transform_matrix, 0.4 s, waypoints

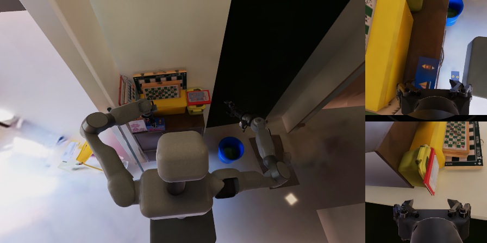R 622 -392 195, 77 54 -35, 28 20 94, 88. L 557 128 141, 15 -15 -98, -98 -18 -12, 89. Camera -163 -29 1449, 48 -3 -88, -9 -100 -1
right matrix: -0.574 0.284 0.768 0.622 0.819 0.199 0.538 -0.392 0.000 0.938 -0.347 0.195; gripper: 0.088
left matrix: 0.156 -0.976 0.149 0.557 -0.972 -0.179 -0.154 0.128 0.177 -0.121 -0.977 0.141; gripper: 0.089

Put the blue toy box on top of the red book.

right matrix: -0.572 0.285 0.769 0.623 0.820 0.199 0.536 -0.394 0.000 0.938 -0.348 0.195; gripper: 0.089
left matrix: -0.011 -1.000 -0.003 0.583 -1.000 0.011 0.000 0.137 0.000 0.003 -1.000 0.117
